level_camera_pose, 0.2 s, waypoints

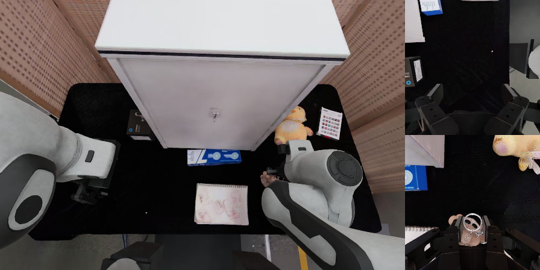R 282 679 125, 0 99 16, 100 0 1, 28. L -248 495 80, 1 100 -4, -8 -4 -100, 85. Camera 797, 1 93 37, 100 -1 0
R571670281500599516600500501028 L438624270501600496492496400085

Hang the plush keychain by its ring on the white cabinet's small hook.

R566658282501596527600500500000
